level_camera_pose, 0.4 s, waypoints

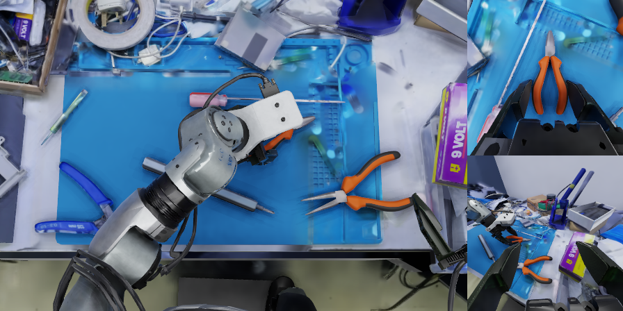R 271 674 94, -40 25 88, 91 3 41, 82. L 65 835 191, 48 86 18, 35 -1 -94, 53. Camera 847, 2 98 19, 100 -2 0
R568668274460525588591503541082 L516709298548586518535499406053

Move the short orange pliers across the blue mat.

L516709298548586518535500406018
